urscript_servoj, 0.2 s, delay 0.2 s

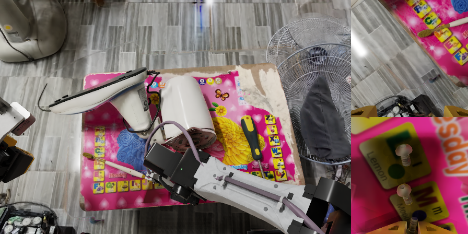R joints 57 103 60 -48 1 -11, 158 7 13, -1 -2 -100, 93 -37 0, 6. L joints 38 82 86 -91 20 78, 219 344 233, 25 -22 -94, -63 -77 1, 40. Camera 97 46 739, 33 -1 -94, -4 -100 0
servoj([0.9964, 1.8016, 1.0389, -0.8360, 0.0108, -0.1879]) # right
rq_move(239) # right
servoj([0.6718, 1.4240, 1.5004, -1.5897, 0.3453, 1.3530]) # left
rq_move(145) # left

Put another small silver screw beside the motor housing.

servoj([0.9995, 1.8014, 1.0479, -0.8366, 0.0150, -0.1788]) # right
rq_move(201) # right
rq_move(147) # left
